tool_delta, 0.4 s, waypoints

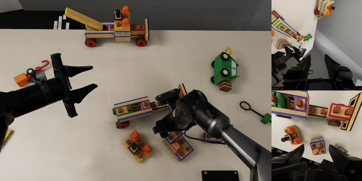R 133 750 224, -4 100 2, 93 2 37, 77. L -116 537 294, 78 32 54, -16 -72 67, 44. Camera 865, 1 90 43, 100 -1 0

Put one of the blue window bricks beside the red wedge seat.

R423636535498495556501 L500500500500500500501
